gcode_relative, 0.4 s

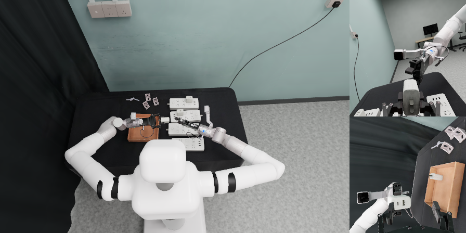R 423 -79 213, 50 86 -11, 21 -24 -95, 69. L 423 22 228, -1 -100 9, -97 -1 -22, 27. Camera -197 -34 1317, 51 -2 -86, -5 -100 -1

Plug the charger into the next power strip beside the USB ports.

T1 G91 G1 X-12.1 Y1.9 Z7.8 A6.6 B-0.8 C0.6 S70.0
T2 G91 G1 X-1.4 Y-10.6 Z5.5 A-4.4 B-0.6 C-0.3 S0.0
